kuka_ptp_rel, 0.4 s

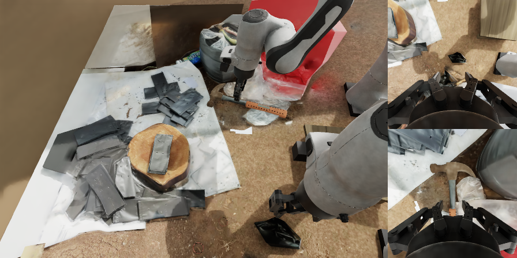R joints 18 20 -8 -132 5 151 -26, 516 -218 67, -1 0 -100, -21 -98 1, 52. L joints 6 -25 -6 -146 -3 122 44, 401 298 287, 0 -1 -100, -100 -6 0, 68. Camera 589 463 806, 9 -54 -83, -99 -16 0

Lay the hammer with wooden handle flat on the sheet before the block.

R: PTP_REL {A1 -0.83, A2 2.50, A3 0.84, A4 0.42, A5 0.31, A6 2.12, A7 -0.31}
